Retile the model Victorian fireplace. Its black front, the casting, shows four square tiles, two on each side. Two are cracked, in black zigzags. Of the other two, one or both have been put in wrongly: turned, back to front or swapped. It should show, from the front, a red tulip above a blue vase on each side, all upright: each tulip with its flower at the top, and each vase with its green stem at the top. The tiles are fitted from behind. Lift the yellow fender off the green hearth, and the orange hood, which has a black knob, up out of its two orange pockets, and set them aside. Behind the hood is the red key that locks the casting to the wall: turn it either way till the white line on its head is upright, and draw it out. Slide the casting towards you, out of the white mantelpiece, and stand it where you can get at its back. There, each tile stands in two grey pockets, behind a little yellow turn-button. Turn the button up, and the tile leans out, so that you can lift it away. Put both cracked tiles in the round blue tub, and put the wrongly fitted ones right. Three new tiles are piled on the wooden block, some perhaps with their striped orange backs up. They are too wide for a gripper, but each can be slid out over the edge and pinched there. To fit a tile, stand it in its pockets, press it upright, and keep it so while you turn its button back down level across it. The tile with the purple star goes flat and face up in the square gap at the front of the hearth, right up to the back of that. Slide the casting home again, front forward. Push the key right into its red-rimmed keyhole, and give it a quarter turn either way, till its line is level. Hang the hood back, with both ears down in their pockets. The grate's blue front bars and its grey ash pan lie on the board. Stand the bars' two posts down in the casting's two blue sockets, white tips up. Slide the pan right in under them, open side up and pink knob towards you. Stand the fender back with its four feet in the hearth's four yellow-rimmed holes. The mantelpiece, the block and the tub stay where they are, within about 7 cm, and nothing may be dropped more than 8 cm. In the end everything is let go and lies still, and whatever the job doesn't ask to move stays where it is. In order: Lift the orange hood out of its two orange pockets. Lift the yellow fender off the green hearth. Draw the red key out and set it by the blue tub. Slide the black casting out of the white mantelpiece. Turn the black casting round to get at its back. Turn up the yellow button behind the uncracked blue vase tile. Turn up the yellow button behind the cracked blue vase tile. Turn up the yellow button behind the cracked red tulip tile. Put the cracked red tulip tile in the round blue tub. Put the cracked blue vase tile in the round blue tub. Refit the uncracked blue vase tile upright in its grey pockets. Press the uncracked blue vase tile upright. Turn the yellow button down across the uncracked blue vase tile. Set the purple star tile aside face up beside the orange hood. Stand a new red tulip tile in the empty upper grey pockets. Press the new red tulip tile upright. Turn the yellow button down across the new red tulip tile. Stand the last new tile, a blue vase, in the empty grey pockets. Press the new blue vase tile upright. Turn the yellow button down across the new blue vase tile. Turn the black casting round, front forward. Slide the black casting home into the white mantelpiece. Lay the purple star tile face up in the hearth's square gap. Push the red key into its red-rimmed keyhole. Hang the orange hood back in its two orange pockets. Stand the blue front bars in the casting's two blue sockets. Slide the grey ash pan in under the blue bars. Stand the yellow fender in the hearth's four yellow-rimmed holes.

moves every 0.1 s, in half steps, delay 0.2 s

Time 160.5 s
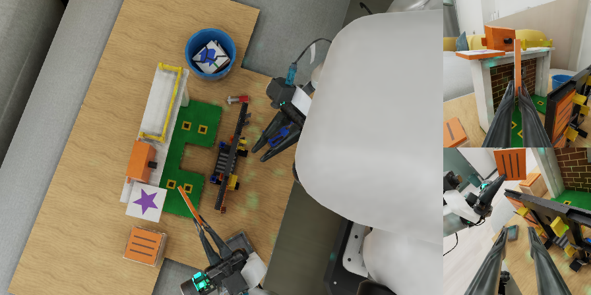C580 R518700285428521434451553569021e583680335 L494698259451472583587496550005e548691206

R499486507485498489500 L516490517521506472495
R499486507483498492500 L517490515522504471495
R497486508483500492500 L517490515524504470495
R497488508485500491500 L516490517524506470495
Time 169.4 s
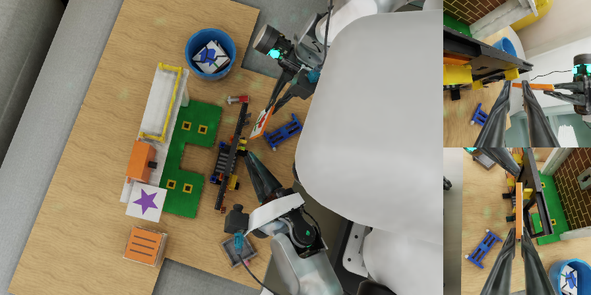C580 R523699302451562439413474542006e582666346 L513701284456518588533412534013e548691207

R496504500506498504495e490492507 L501504502
R496502500505498502495 L501502502496502502500
R496504502 L501502502496504502500
R496506502503500503495 L501502502496504502500
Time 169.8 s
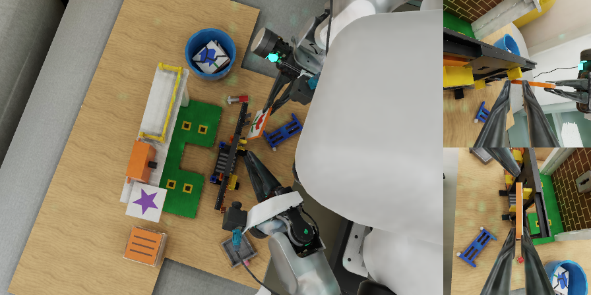C580 R522699301451564441413468538006e581665347 L513702284458521588534413537013e547691207

R494506500 L499504503
R496506500503500501495 L499504503496502502500
R496506502505498502495 L501504502494502500500
R496506502
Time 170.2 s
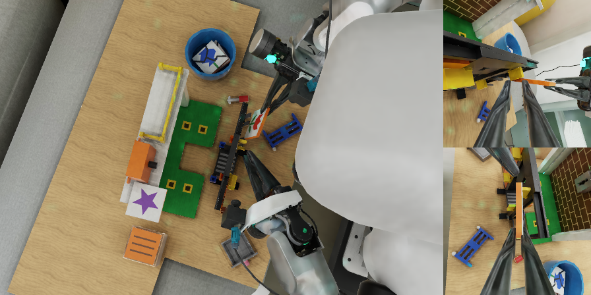C580 R521700302450564442414466537006e580666347 L513703285459522588535414538013e546691207

R494504500503500501495 L501500502498504501500
R494506500503500503495 L499502503496504502500
R498504501e493494503
Re493492505
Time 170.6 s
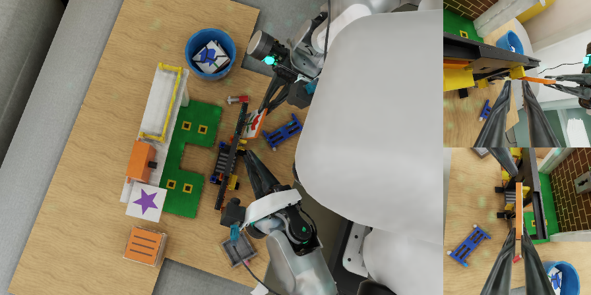C580 R520701302449565443414463535006e580667346 L513703285460525588536416540013e546691208

hold
hold
hold
R494504502 L500502500500500500486
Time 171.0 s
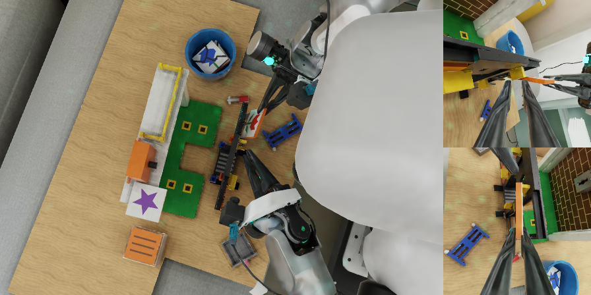C580 R520701302449565444414462534006e579666347 L513703285460525588536416540013e545691208

R489506505497498499495 L500502500500500500486
R491506499
R496504495
R494504500500490500495
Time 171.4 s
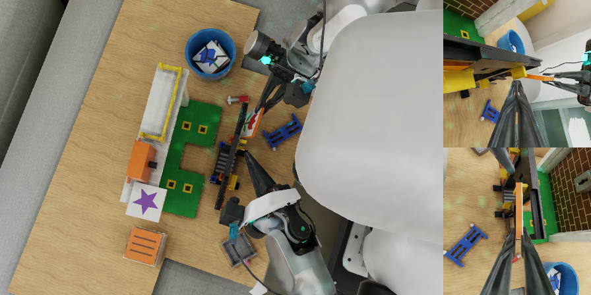C580 R519702302450565443414463534006e578666347 L513704285461526588536416541000e545691208

R491504504501482502495
R493504505503486501495
R497506503502494499495e485488506
R496510502e487488505
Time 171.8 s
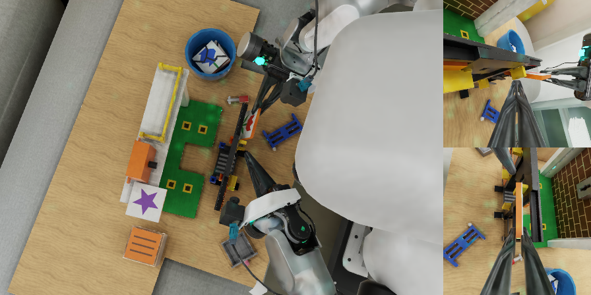C580 R518702302454564439411463527006e576667346 L513703285461526588536416541000e545691208

R497510503
R499508503499500498495
R499508503
R499508503
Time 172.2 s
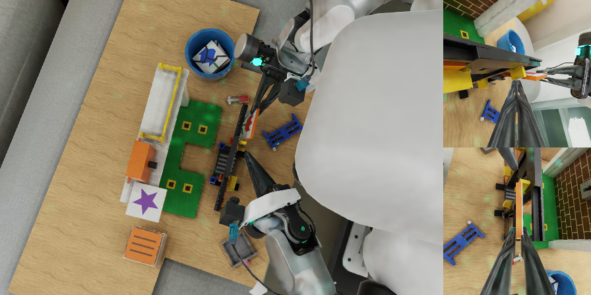C580 R517704302456565438411463525006e574666347 L513703285461526588536416540000e545691208

R498508501
R500508500e491492504
R500508500e491490504
R497506503
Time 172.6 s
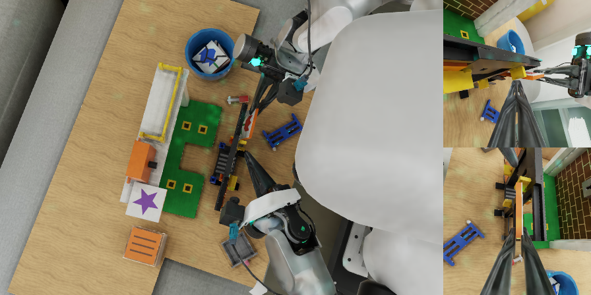C580 R517705302456565437410463525006e574666347 L513703285461526588536416540000e545691208

R499506503499502498495
R498506501
R498508501
R498508501501500497495
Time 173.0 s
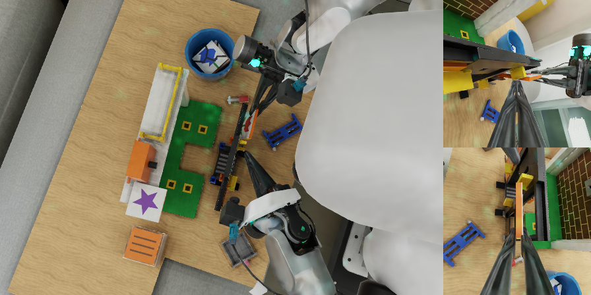C580 R517706303456565438410464525006e573665347 L513703285461526588536416540000e545691208

R498508501
R500506500
Re493492503
Re493490503
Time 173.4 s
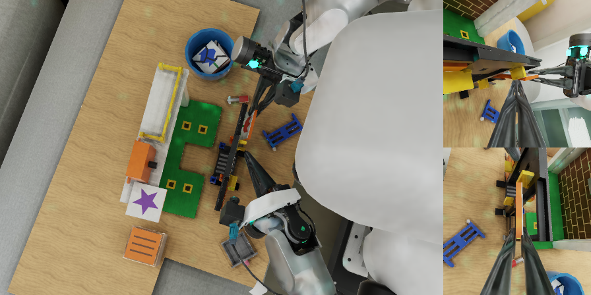C580 R517707303457565438410465526006e572666347 L513703285461526588536416540000e545691208

hold
hold
hold
R499500503500500500514
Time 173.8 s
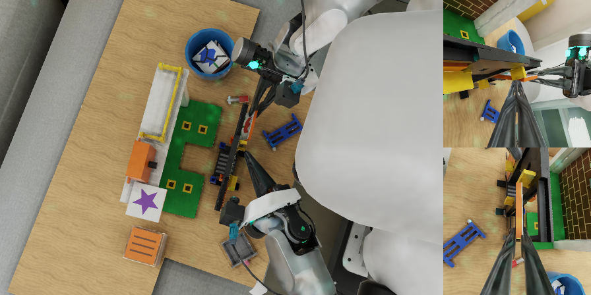C580 R517708302457565438410465525006e571665347 L513703285461526588536416540000e545691208

R499500503500500500507
hold
hold
hold
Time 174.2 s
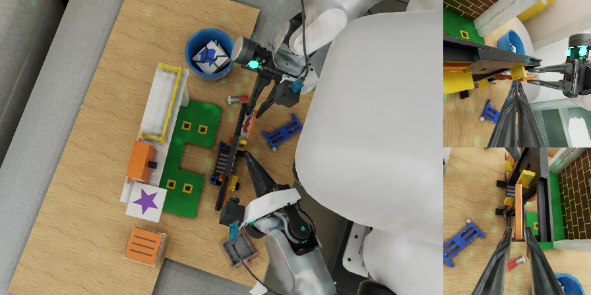C580 R517708302457565437410465525013e571665347 L513703285461526588536416540000e545691208

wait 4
R505492507
R512486512
R517488508
R519494503
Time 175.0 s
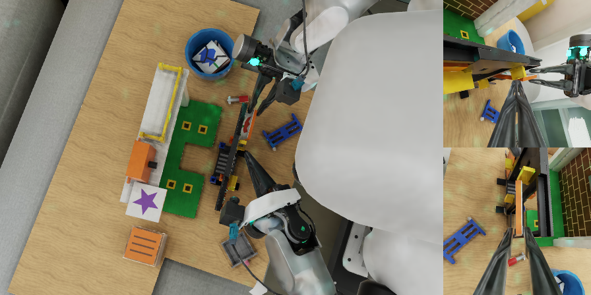C580 R517707304457566438410465525012e572664348 L513703285461526588536416540000e545691208

R523502497
R525508492
R513514486
R501518482
